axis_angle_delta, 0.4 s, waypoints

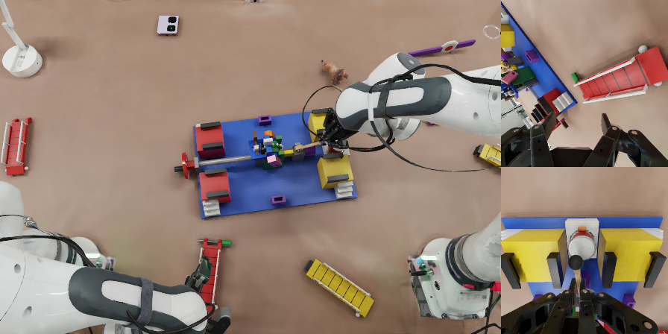R 340 -192 101, -7 35 -93, -99 -17 1, 8. L -28 158 116, 67 -6 -74, -60 54 -59, 70. Camera -94 15 1027, 35 1 -94, 1 -100 -1

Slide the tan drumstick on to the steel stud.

right position: -0.4 -0.1 -0.4; rotation: 0.90 -0.06 -0.44 3.4; gripper: 0.0
left position: -3.5 1.3 0.1; rotation: 0.64 0.14 -0.75 21.8; gripper: 7.0
